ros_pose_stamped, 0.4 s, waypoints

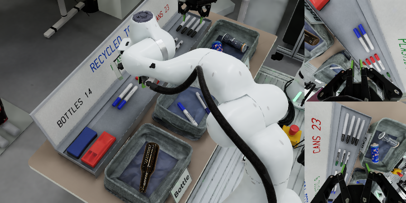R 558 -286 189, 0 -1 -100, -94 -34 0, 69. L 574 113 149, 2 -1 -100, 88 -48 3, 22. Camera 98 865 1199, 30 -52 -80, -86 -51 1
right_pose: {position: {x: 0.5578, y: -0.2859, z: 0.1887}, orientation: {x: 0.817, y: -0.576, z: 0.002, w: 0.003}}
right_gripper: {position: 0.0694}
left_pose: {position: {x: 0.5736, y: 0.1126, z: 0.1489}, orientation: {x: 0.860, y: 0.509, z: 0.007, w: 0.010}}
left_gripper: {position: 0.0216}

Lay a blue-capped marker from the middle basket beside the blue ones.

right_pose: {position: {x: 0.5578, y: -0.2858, z: 0.1886}, orientation: {x: 0.817, y: -0.577, z: 0.003, w: 0.003}}
right_gripper: {position: 0.0695}
left_pose: {position: {x: 0.5067, y: 0.0983, z: 0.1673}, orientation: {x: 0.964, y: 0.265, z: 0.024, w: 0.022}}
left_gripper: {position: 0.0343}
